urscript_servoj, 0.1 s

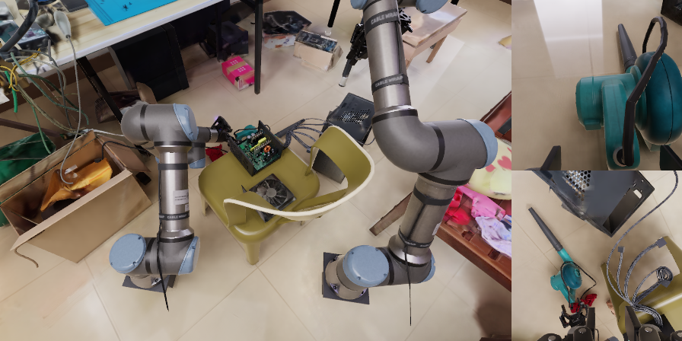R joints -77 -116 -38 -117 107 87, 636 -333 656, -6 29 -96, -98 -19 0, 30. L joints -81 -145 -105 17 51 43, 701 108 123, 50 -60 -62, -79 -62 -4, 87. Camera -187 -35 1225, 52 2 -85, 5 -100 1
servoj([-1.3399, -2.0234, -0.6621, -2.0413, 1.8682, 1.5115]) # right
rq_move(167) # right
servoj([-1.4129, -2.5391, -1.8411, 0.2992, 0.8913, 0.7553]) # left
rq_move(2) # left

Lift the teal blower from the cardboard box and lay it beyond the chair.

servoj([-1.4345, -2.3462, -1.9098, -0.0983, 1.1012, 0.9808]) # left
rq_move(1) # left
